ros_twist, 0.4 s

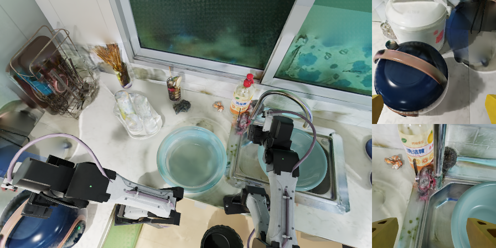R 235 -283 251, 74 -16 -65, -20 -98 0, 61. L 41 420 395, 17 79 -60, 98 -21 0, 94. Camera -120 31 972, 49 -3 -87, -8 -100 -1

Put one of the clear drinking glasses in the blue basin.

right_twist: {linear: {x: 0.041, y: 0.133, z: -0.023}, angular: {x: 0.01, y: 0.13, z: 0.54}}
right_gripper: {position: 0.062}
left_twist: {linear: {x: 0.000, y: 0.000, z: 0.000}, angular: {x: 0.00, y: 0.00, z: 0.00}}
left_gripper: {position: 0.094}
